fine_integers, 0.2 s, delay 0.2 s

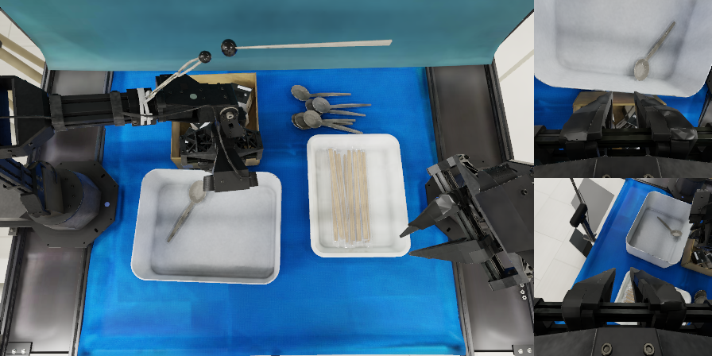R -119 -184 376, -26 67 -69, 93 37 0, 20. L 51 108 148, -23 17 -96, -15 97 21, 29. Camera -157 6 832, 26 1 -96, 0 -100 -1
-11885,-18365,37606,-13554,-20001,-5778,1974,5124,10801,14750,2497,-28962,-2809,2871

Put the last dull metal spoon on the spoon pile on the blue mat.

-11892,-18389,37593,-13547,-20003,-5770,1994,2185,14605,13463,-6625,-27492,-2847,2940
